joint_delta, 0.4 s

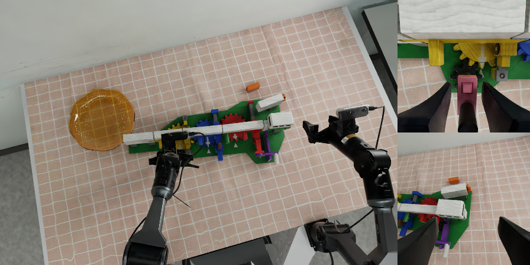R joints -12 68 -61 16 46 -14, 330 -322 274, 68 6 -73, -4 -99 -12, 78. L joints -24 108 -76 4 45 -17, 387 129 79, 27 -5 -96, -17 -98 0, 40. Camera 167 97 1180, 25 -7 -97, -27 -96 0

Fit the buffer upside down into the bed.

R578794265431489554499 L515439481487573520501
